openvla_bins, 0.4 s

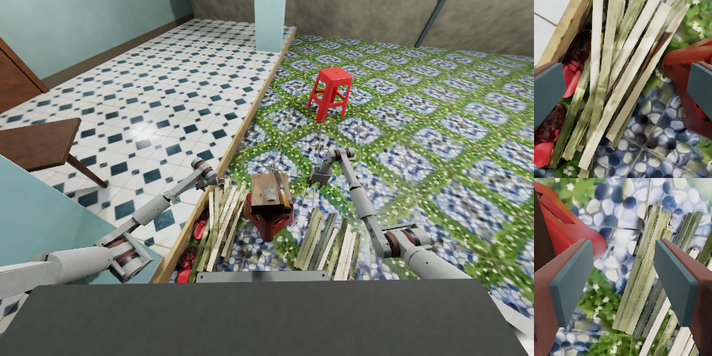R 260 46 998, 3 42 91, 99 12 -9, 43. L -288 54 967, -9 34 93, 96 -21 17, 78. Base. Camera 1252, 2 -61 -79

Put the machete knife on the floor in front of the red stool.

47 123 140 110 97 88 142 128 128 128 128 128 128 255 128 128 128
